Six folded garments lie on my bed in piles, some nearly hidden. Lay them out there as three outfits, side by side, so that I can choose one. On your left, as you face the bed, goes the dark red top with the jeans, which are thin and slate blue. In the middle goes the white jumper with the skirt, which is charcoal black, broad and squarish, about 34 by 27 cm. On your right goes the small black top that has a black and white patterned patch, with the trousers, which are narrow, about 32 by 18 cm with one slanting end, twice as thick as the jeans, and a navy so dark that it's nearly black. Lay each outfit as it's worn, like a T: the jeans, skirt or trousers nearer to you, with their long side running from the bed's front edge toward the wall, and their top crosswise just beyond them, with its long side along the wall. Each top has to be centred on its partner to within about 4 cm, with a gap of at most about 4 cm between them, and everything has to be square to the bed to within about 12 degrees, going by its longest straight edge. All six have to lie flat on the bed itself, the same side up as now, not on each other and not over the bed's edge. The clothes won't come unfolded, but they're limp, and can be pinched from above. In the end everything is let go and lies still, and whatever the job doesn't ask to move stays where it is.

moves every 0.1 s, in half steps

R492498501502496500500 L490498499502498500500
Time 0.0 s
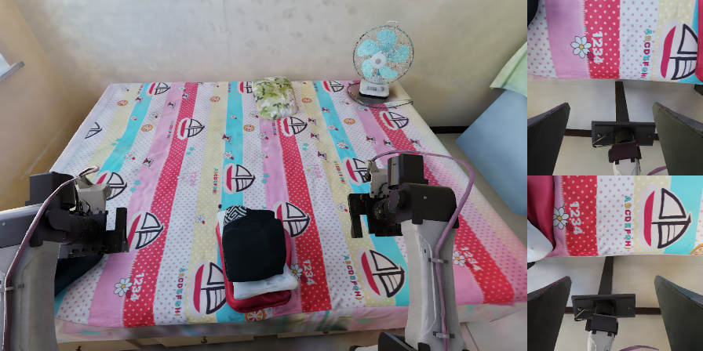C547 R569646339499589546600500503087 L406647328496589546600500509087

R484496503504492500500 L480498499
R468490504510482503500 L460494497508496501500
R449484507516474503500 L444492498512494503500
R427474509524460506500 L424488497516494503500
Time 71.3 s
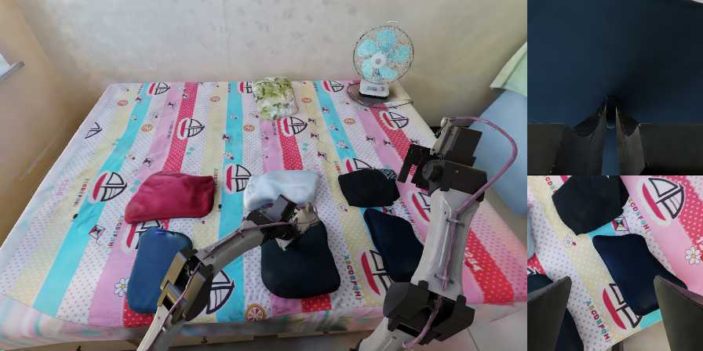C547 R612635373534561571590501456086 L529708365561576524537499407010

hold
hold
hold
hold
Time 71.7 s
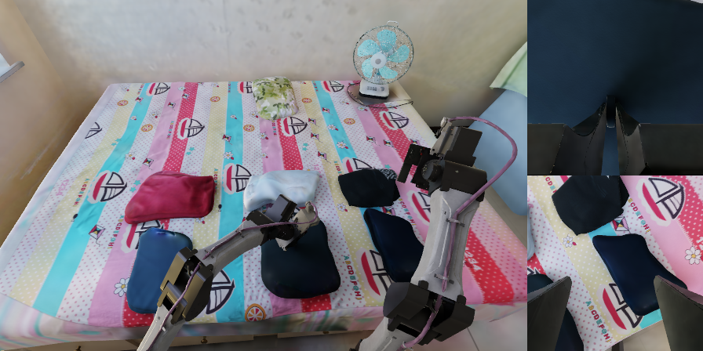C547 R612635373534561571590501456086 L529708365561576524537499407010

L500500500500500500520
L500500500500500500520
L500500500500500500515
L496506500
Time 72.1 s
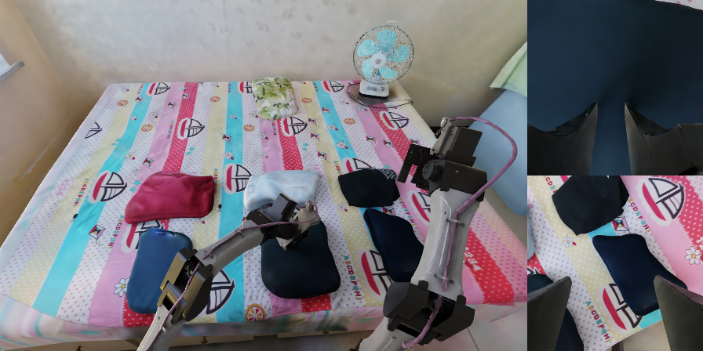C547 R612635373534561571590501456086 L530706365562575524537499407028

L494508500
L494508500
L492498497
L488486497
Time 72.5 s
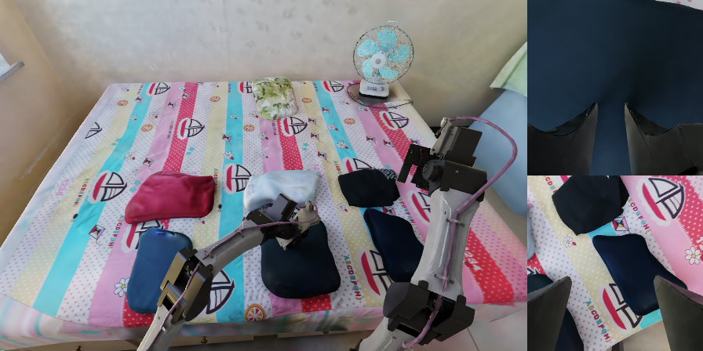C547 R612635373534561571590501456086 L530707365562575523537499407028

L482460495500498502510
L478432495502498500510
L470388498506494496516
L462348500509492493510
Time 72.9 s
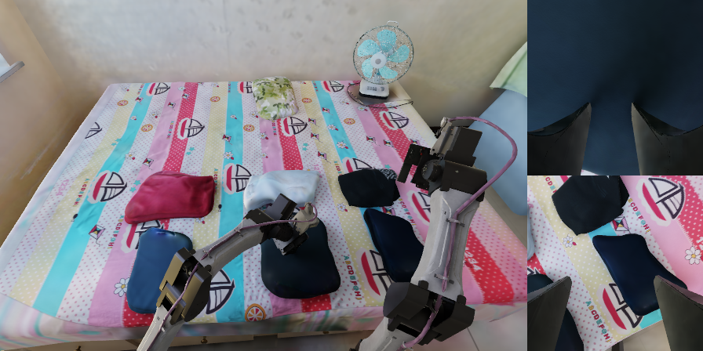C547 R612635373534561571590501456086 L526705361558580519537495407045

L435312506515482487515
L411298512519470483510
L375314512519456485512
L352352502511448489507
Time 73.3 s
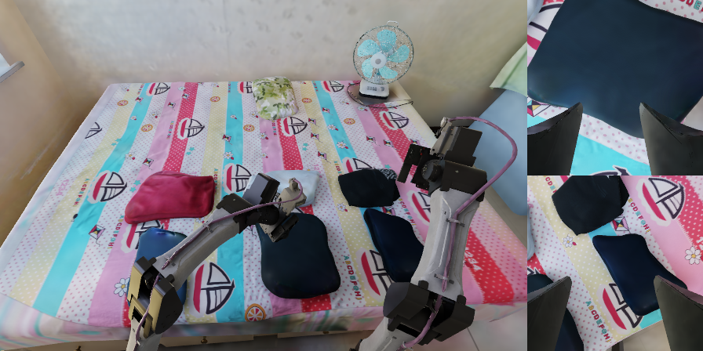C547 R612635373534561571590501456086 L514675362561572534549499413062

L344386498507442492510
L342400498504440494507
L340402496506440494510
L340396496509440493506
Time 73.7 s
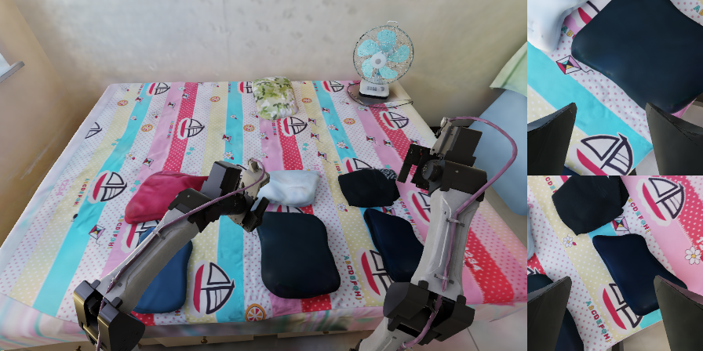C547 R612635373534561571590501456086 L491657363552567553572499430074

L346398494508440495509
L354404493508444495506
L374414496510450497507
L388412499514456497500
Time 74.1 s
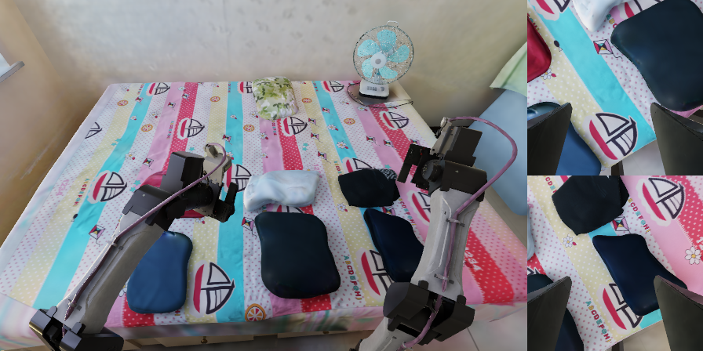C547 R612635373534561571590501456086 L471644362538565566587498451084

L410420494514464497500
L424430493512470497500
L447450491510480499500
L464466492508486501500
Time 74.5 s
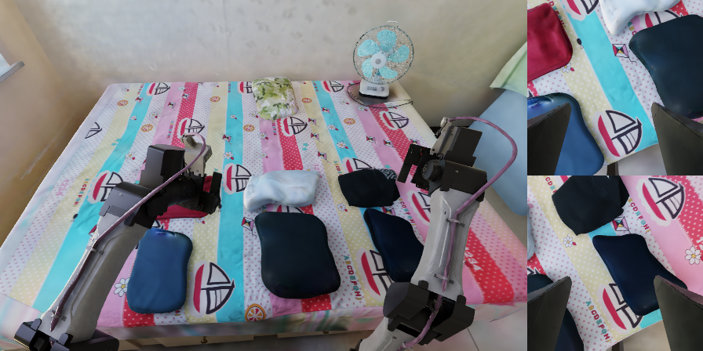C547 R612635373534561571590501456086 L462637363531562572593498462085

L475474490506492500500
L477476488506492500500
L479476491506494500500
L479476491506494500500
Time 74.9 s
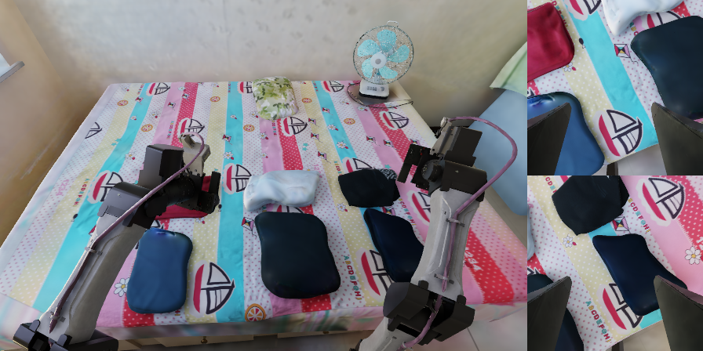C547 R612635373534561571590501456086 L461637363529562573593499464085

L483478491506494500500
L488482493506496500500
L494492496
hold
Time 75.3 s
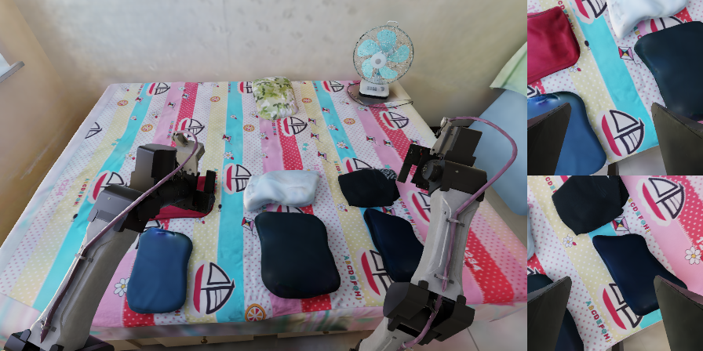C547 R612635373534561571590501456086 L459633361528559575594500466085

L500506502
L502508504
L502508502
L502508502
L502508502
L502508502
L500508502
L500508502
L500508502
L502508502
L502508502
L502508502
L500508502
L500506500
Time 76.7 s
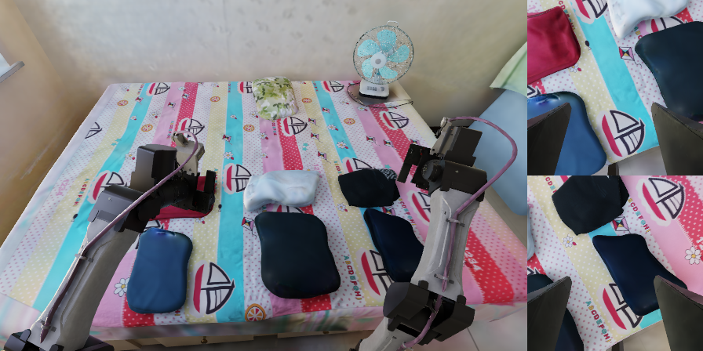C547 R612635373534561571590501456086 L459634362528559575594500466085

hold
hold
hold
R492506497 L496508500498496500500
R482514497498502500500 L490514497498492500500
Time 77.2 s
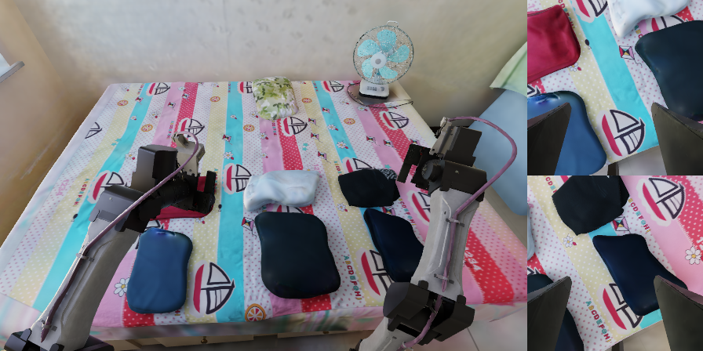C547 R612636374534561571590501457086 L459635362527560575594500466085

R460530491496504502500 L476528494498482500500
R445538484496508502500 L463532488500472500500
R423544475498514502494 L445538478500460500500
R412550470498518502494 L433538476502450500500
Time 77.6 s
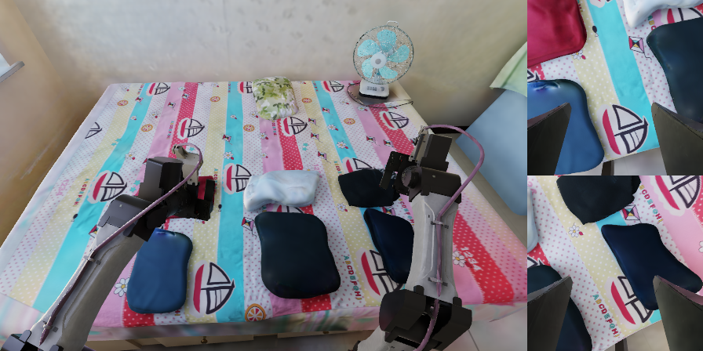C547 R603643374533564569590500457085 L456644361519563575597500475085

R396568465496522504492 L418554473502438500492
R390582465496528504495 L405570474502428500492
R384592464494532506493 L398582471500420500491
R384592464496534506495 L394584471502416498495
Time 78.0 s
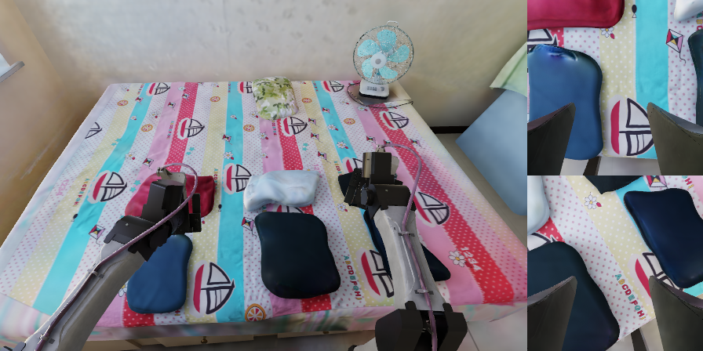C547 R577658370534570563589498454074 L442661357491566574599502511074

R388590467498536504493 L394582471504414498492
R390588467500538504495 L394580471504414498495
R392590469502540504493 L396578471506414498493
R390604471498540504495 L398580473508414499495
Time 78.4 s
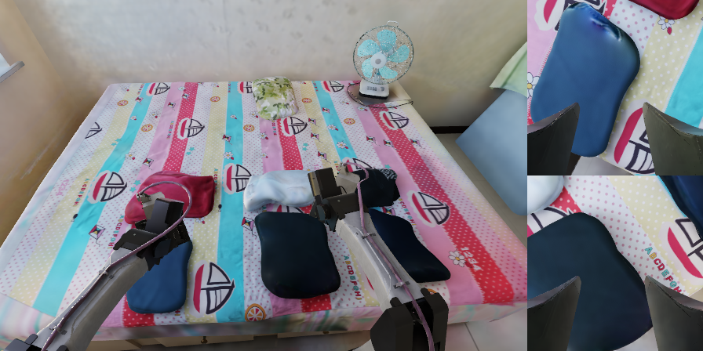C547 R553671365538572557584498446066 L426678352462568562586502550065

R392614473496538504493 L401588476508416499493
R393612475498538504495 L407596476506420500495
R417608481500534504495 L425602479504434500495
R433606490504530504500 L441602484506446500500
